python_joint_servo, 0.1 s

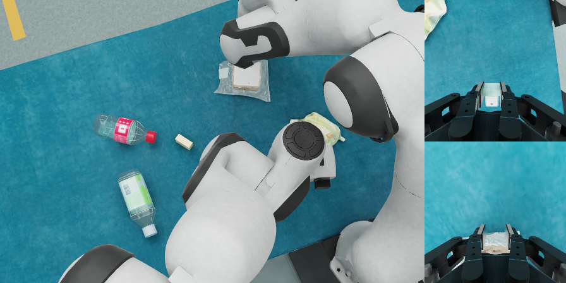R joints 4 27 -1 -123 0 150 -14, 570 -216 44, 0 0 -100, -46 -89 0, 30. L joints -28 0 -31 -152 2 152 5, 219 -114 106, 1 1 -100, -93 36 -1, 23. Camera 60 100 1191, 27 -10 -96, -39 -92 -1
right.servo_j([0.069, 0.473, -0.010, -2.140, 0.007, 2.615, -0.247])
right.gripper.move(0.030)
left.servo_j([-0.485, 0.008, -0.550, -2.645, 0.040, 2.649, 0.083])
left.gripper.move(0.023)

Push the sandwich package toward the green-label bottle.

right.servo_j([0.071, 0.464, -0.011, -2.149, 0.006, 2.614, -0.243])
left.servo_j([-0.485, -0.010, -0.551, -2.654, -0.013, 2.644, 0.142])
left.gripper.move(0.000)
